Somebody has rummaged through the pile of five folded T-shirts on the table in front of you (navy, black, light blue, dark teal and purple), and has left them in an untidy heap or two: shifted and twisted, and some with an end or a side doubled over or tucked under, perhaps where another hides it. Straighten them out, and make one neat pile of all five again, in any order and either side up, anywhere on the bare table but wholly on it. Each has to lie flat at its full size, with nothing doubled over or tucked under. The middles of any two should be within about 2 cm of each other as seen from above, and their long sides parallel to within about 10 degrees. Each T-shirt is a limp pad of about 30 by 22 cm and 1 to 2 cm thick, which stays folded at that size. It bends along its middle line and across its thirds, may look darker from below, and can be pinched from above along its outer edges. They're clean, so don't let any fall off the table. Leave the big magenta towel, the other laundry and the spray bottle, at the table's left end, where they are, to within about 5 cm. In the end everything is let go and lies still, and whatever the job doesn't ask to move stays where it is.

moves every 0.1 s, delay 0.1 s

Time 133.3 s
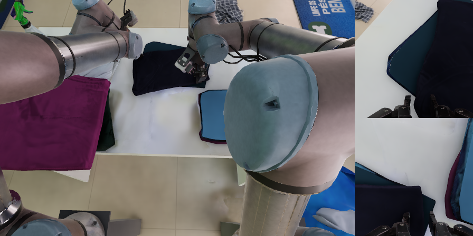C566 R518683373502600491522491403032 L459683406534593513543497410031

R500498500
L500501501
hold
L500503501
L500504500
L500505500
L500505500
L499505500
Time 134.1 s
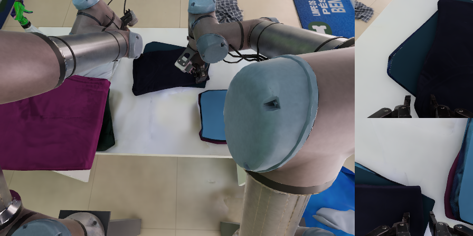C566 R518683373502600491523491403032 L459683406534593513543497410031

R500500500 L500500500
L500500500
hold
hold
R500500500500500500468 L500500500500500500469
R500499500500500500468 L500499500500500500469
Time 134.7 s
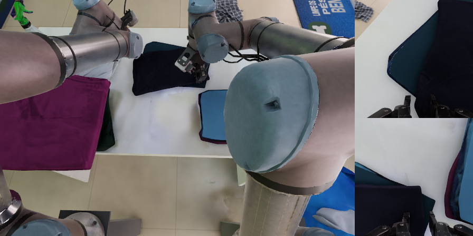C566 R518682373502600491523491403032 L459684406534593513543496410031

R500499499500500500468 L500499500500500500469
hold
R500499499500500500480 L500499500500500500484
R500500499500500500491 L500499500500500500488
R500500500500500500491 L500499500500500500488
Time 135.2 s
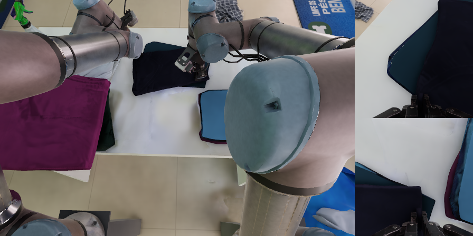C566 R518682373502600492523491403010 L459683406534593513543496410012

R500500500500500500491 L500499500500500500488
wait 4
R500490500 L500489499
R500479501 L500478499
R500461503 L500458497
R499446506 L501442495
R511442494500501500491 L514439487500501500490
R524444481500503500491 L528442478500502500490
R536448469500504500491 L540447471500503500490
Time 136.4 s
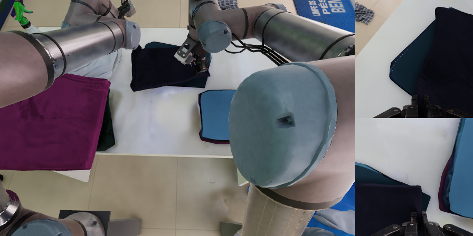C566 R519671373502600491523491403009 L460671405534593513543496410011

R544452460500504500491 L548452466500504500490
R548455455500505500491 L552455463500505500490
R550456453500505500491 L554457462500505500490
R550456452500505500491 L555457462500505500490
R551457452500505500491 L555458461500505500490
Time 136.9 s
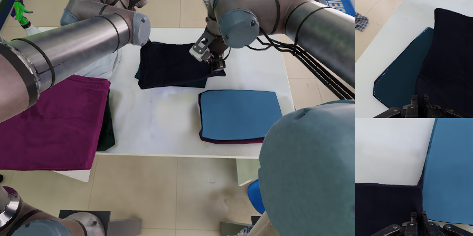C566 R531656362501600491518491402009 L474656395535593511539497408011

R551457452500505500491 L555458461500505500490
R551457452499505500491 L555458461500505500490
R538468464499504499491 L542468470500504500490
R526478475 L528479479
R515488485 L516489488
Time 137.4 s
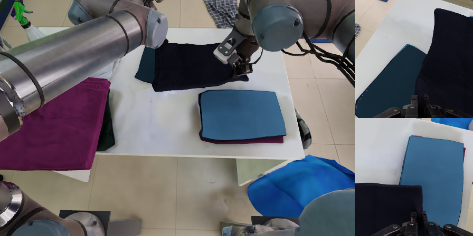C566 R545643348501600491514491401009 L490643384536593510534497406011

R508494492 L508495494
R504497496 L503498497
R502499498
hold
hold
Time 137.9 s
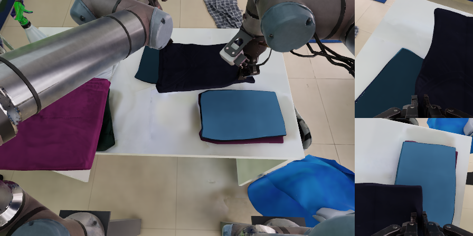C566 R548641345501600491512491401009 L493641382536593509533497406011

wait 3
R504503497 L504503497
R508505493 L509505494
R512507490501501500491 L513507491500501500490
R514508488 L516508490
R516508486501502501491 L518509489
R516509486 L518509488500502500490
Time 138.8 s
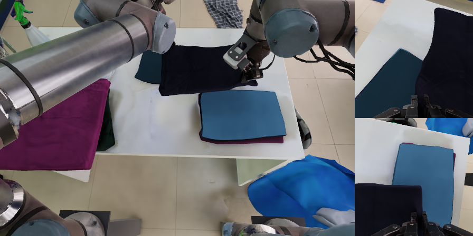C566 R551642343502600491512491401010 L496642380536593509533497406011

R516509485 L519510488
R516509485500502500491 L518510488
R516509485 L518510488
R516509485 L518510488500502500490
R516509485 L519510488
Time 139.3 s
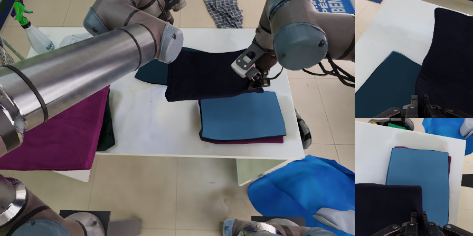C566 R556645338501600491510491401010 L501645376536593509531497405011

R516509485500502500491 L519510488
R516510485 L519511488500502500490
R516510485 L519511488
R516510485 L519512488
R516510486500502500491 L518512488500502500490
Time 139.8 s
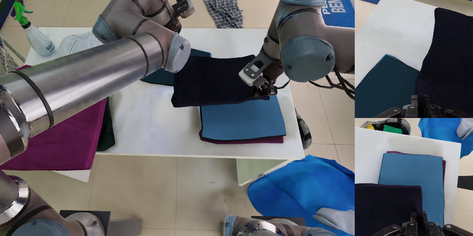C566 R561648333501600491508491401010 L507647372536593508530497405011

R515510486 L518513488
R515510486 L518513488
R515511485 L518513489500502500490
R515511485501502500491 L518513489
R515511485 L518513489
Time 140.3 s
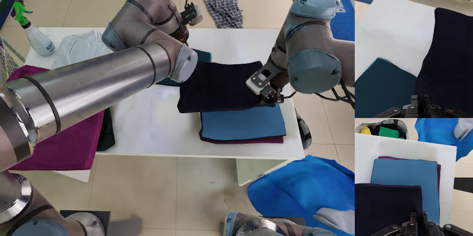C566 R566651328501600490507490401010 L512650369536593508528497404011

R515511485 L518513489499502500490
R515511485 L518514489
R515511486500501500491 L518514489
R515512486 L518514489500502500490
R515512486500502500491 L517515489
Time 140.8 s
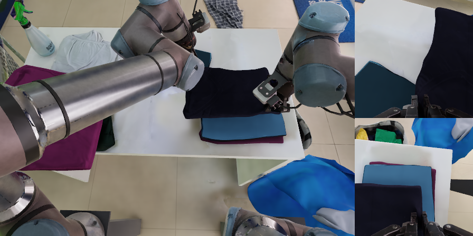C566 R570654324501600491505491401010 L518654365536593507527496404011

R514513486 L517515489
R514514486 L517516489
R514514486 L517516489500502501490
R514514487500501501491 L517516490
R514514487 L517516490
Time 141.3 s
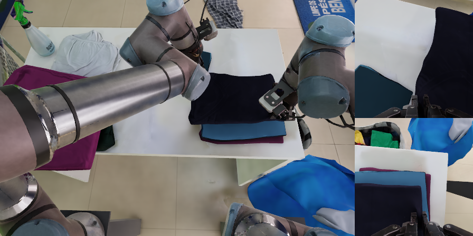C566 R575658319501600491503491400010 L523658362536593506525497403011

R514513487500502501491 L516516490
R510510490 L512513492
R508511492 L511513493
R507511494 L509514494500501500490
R506512495 L508515495
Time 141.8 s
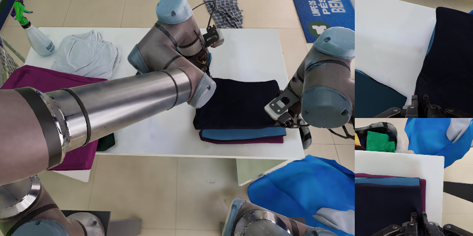C566 R579662315500600490502490400009 L527661359536593506524497403011

R506513495 L507515496
R505513496 L507515496
R505512496 L506514496
R504511496 L505513497
R504510497 L505512497
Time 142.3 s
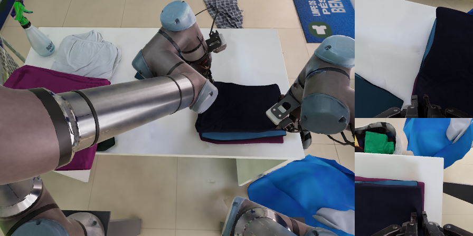C566 R580665314500600491501491400009 L529665358536593506523497403011

R503509497 L504511497
R503509497 L504510497499501500490
R503508498500501500491 L504509498
R502507498 L503508498
R502506499 L503507498
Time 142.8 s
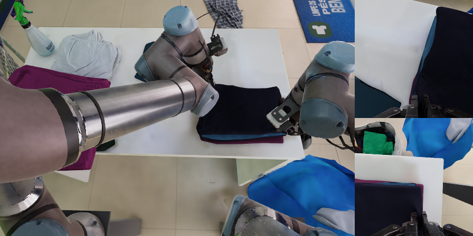C566 R581668313500600491501491400009 L530668357536593505523497403011

R502506499 L503507498
R502505499 L503506499
R502505499 L502506499
R502504499 L502506498
R502504499 L502506498
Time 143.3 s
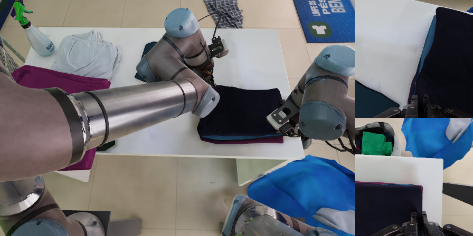C566 R582669312500600491500491400009 L531669357536593505522497403011

R501504499 L502506498
R501504500 L502506499
R501504500 L502506499
R501504500 L502506499
R501504500 L502506499
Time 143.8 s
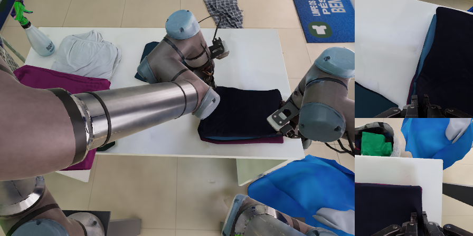C566 R583670311500600491500491400009 L532670356536593505522497403011

R501504499 L502506498
R501504500 L502506498
R500503500 L501505499
R500502500 L501504499
L500503499
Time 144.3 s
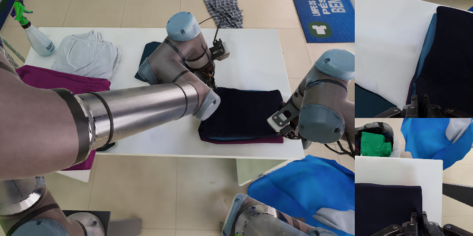C566 R583671311500600491500491400009 L532671356536593505522497403011

L500503499
L500503499
L500502500
hold
hold
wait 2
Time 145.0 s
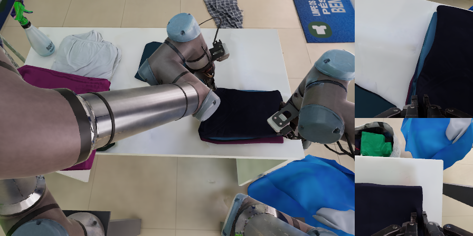C566 R583671311500600491500491400009 L532672356536593505522496403011

hold
hold
R500500500500500500523 L500499500501501500520
R500499500500500500523 L500499500501500500520
R500499500500500500523 L500498500501500500520
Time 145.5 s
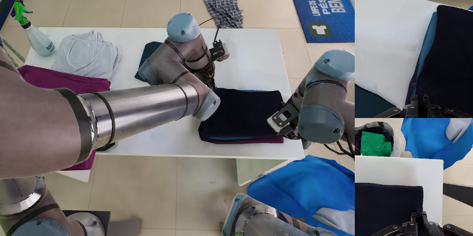C566 R583672311500600491500491400009 L532672356536593505522496403011

R500498500500500500523 L500497500500500500520
R497481506500500500515 L494481503500500500510
R493464513 L488464506
R484453530501500500500 L473453513499500503500
R475447544502500500500 L460446519499500507500
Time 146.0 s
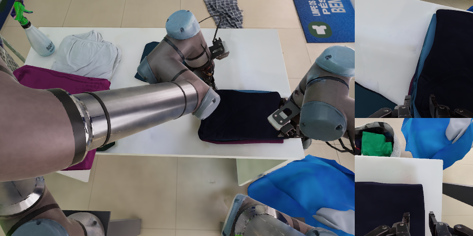C566 R582668312500600491501491400032 L531669356536593505522497403031

R468445556503500500500 L450445524499500510500
R464446564503500500500 L443445527498500512500
R471459551 L454458521499500510500
R470460552503500500500 L453458521498500510500
R468459554 L451458522498500511500
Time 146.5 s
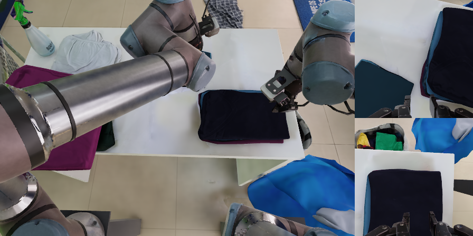C566 R574653328500600493501493400032 L518653363527596504522498403031

R465455560503500500500 L446454525498499512500
R462451565503500500500 L442450527498499514500
R470462551 L454460521499499511500
R470461553503500500500 L453459521499500511500
R469460555 L451458522498500511500
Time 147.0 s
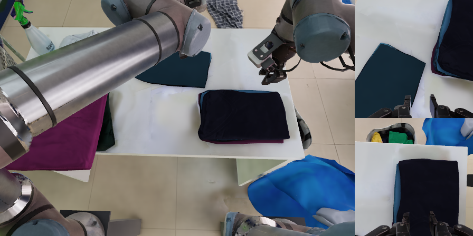C566 R565640345500600496501496400032 L503641370515599502523499403031

R466455561503500500500 L446454524498500512500
R463451566503500500500 L441450527498500513500
R470462551 L454461521498500511500
R479474535 L468474514499500508500
R488485520 L481485508499500504500
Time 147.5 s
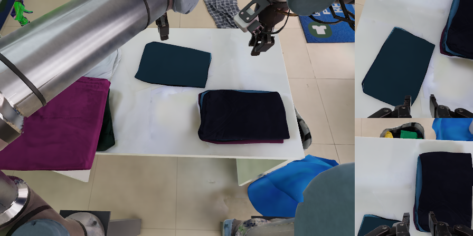C566 R555627362500600499501499400032 L488627377503600501523500403031

R494493510 L490493504
R497497505 L495497502
R499499502 L498499501
hold
hold
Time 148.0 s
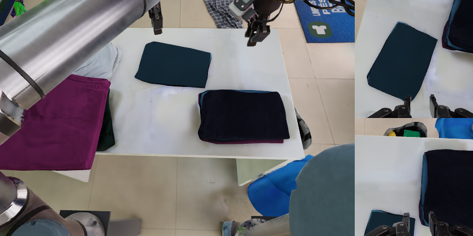C566 R553624366500600500501500400032 L484624379500600500523500403031

R501501498
R501501498
R501501498
hold
hold
hold
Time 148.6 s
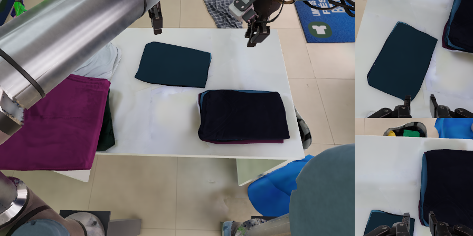C566 R553625366500600499501499400032 L484624379500600500523500403031

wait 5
L499503502500498501500
L496511506500493501500
L492523512501486501500
L487538519501478502500
L480553525501470502500
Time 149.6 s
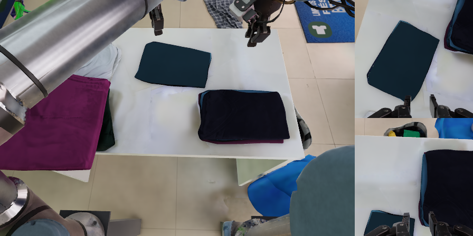C566 R553624366500600500501500400032 L484627380500600500528500404031

L474566529501462503500
L468577531502456503500
L463584531502452504500
L459589529503450504500
L457590525503449504500
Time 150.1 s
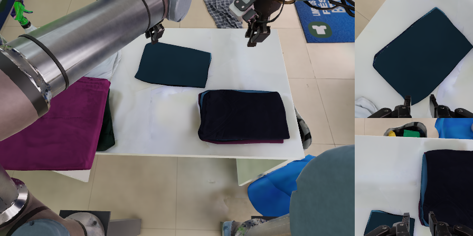C566 R553624366500600499501499400032 L476646388497600501563503422031

L456587521503450503500
L457581517503453503500
L460572512503459502500
L465559509503466502500
L473544506502475502500
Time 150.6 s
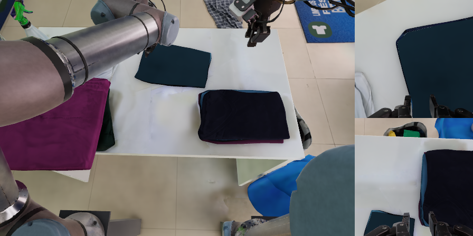C566 R553624366500600499501499400032 L464671394493600502592507461031

L482529503501483501500
L489517502501490501500
L494509501500495501500
L496505501
L498503501
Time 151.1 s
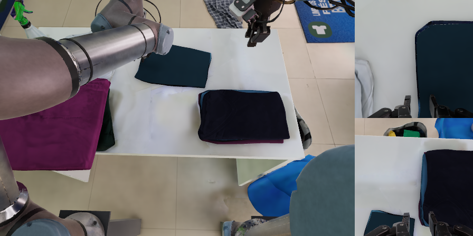C566 R553624366500600499501499400032 L459680395492600502597509478031

L498502500
hold
hold
R499502502500499500500
R498507506500495500500
R495514512500489499500
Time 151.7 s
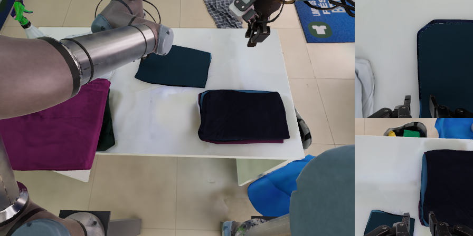C566 R553624366500600499501499400032 L459681395491600501597509479031

R492524519500481499500
R488533526499474498500
R484542533499467498500
R480551537499460498500
R477559540498455498500
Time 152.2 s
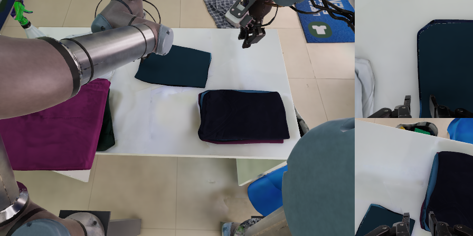C566 R550632371501600499521499402032 L459681395491600501597509479031

R474566541498452498500
R472572541498449498500
R470575539498448498500
R469577536497448497500
R469576532497450497500
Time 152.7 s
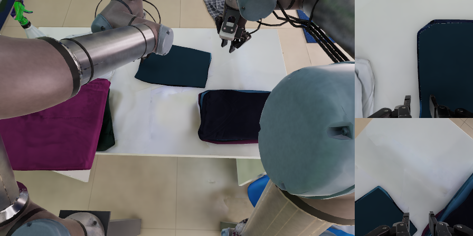C566 R543652383504600498566496425032 L459681395491600501597509479031

R471573528497453497500
R473568523497457498500
R476560519498463498500
R480550514498470499500
R485537510499478499500
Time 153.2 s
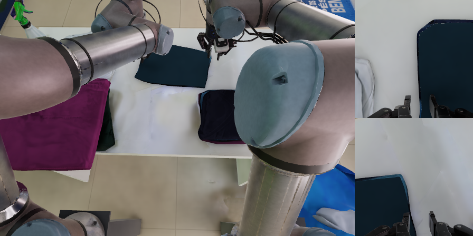C566 R534673391508600498593492463032 L459681395491600501597509479031

R490524506499486499500
R494513504499492500500
R497507503500495500500
R499503502
R499501502
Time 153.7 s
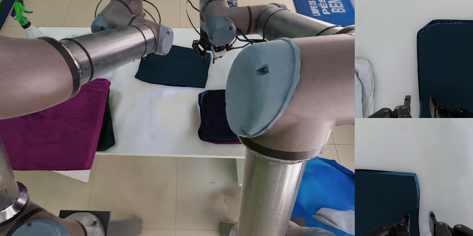C566 R532681393508600498597491478032 L459680395491600501597509479031

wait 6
R500501500 L501501500
hold
R500503500 L501502500
R500503500 L502503500
R500504500 L501504500
R500504499 L501505500
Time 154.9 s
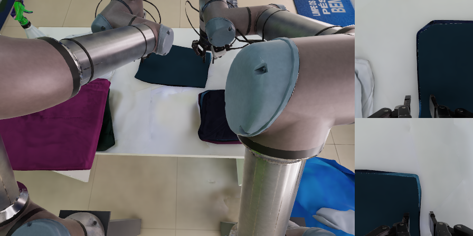C566 R531681394508600498597492479032 L459680396491600502597509479031

R500505499 L500506500
R500504499 L500506499
R500505499 L500506499
R500505499 L500506499
R500505498 L500506499
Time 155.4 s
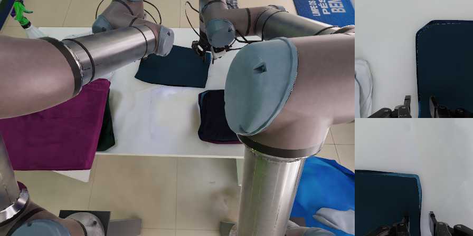C566 R531682394508600499597492479032 L459681396491600502597509479031

R500505498 L500506499
R500505498 L499506499
R500505499 L499506499
R500505499 L499506499
R500505499 L499506499
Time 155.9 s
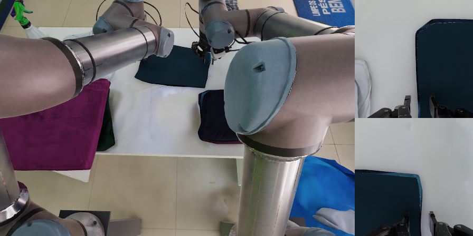C566 R531683394508600499597492479032 L459682396491600502597509479031

R500505499 L499506499
R500505498 L499506500
R500505498 L499506500
R501505498 L499506500
R501505498 L499506499
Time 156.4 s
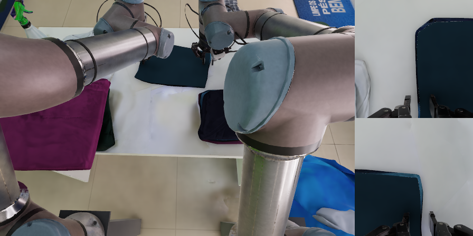C566 R531684394508600499597492479032 L459684396491600502597509479031

R501505499 L499506499
R501505499 L499506499
R501505499 L499506499
R500505499 L499506499
R500505499 L499506499
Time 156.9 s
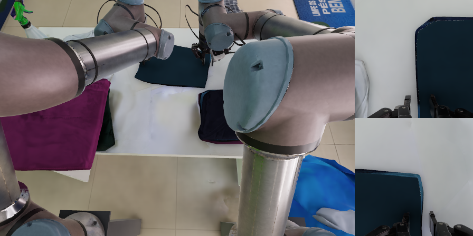C566 R531685394508600499597492479032 L459685396491600502597509479031

R500505499 L499506499
R501505498 L499506500
R501505498 L500506500
R501505498 L500506500
R500500500 L500500500
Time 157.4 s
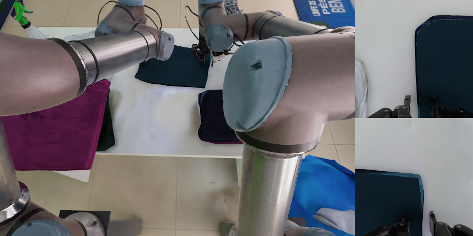C566 R531686394508600499597492479032 L459686396491600502597509479031

L500500500
hold
R500498499
R500498499
hold
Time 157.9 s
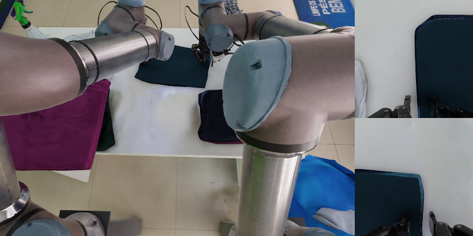C566 R531686394508600498597492479032 L459686396491600502597509479031

L500501500
L500502500
L500503500
L499504500
L500504500
L499505499
L499506499
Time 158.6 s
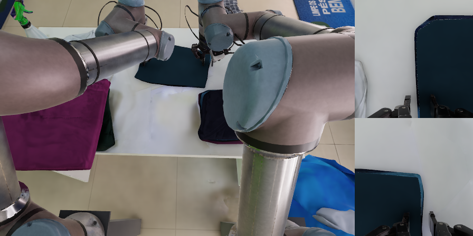C566 R531686394508600498597492479032 L459686396491600502597509479031

L499506499500500500500
L499506499
L499506499
L500500500
hold
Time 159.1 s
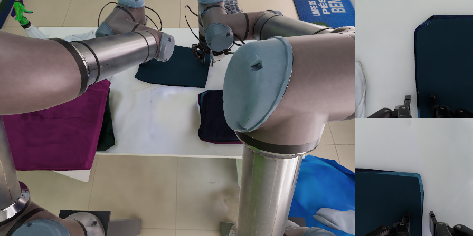C566 R531686394508600498597492479032 L459687396491600502597509479031

hold
hold
R500500500500500500468 L500499500500500500469
R500499500500500500468 L500499500500500500469
R500499500500500500468 L500499500500500500469
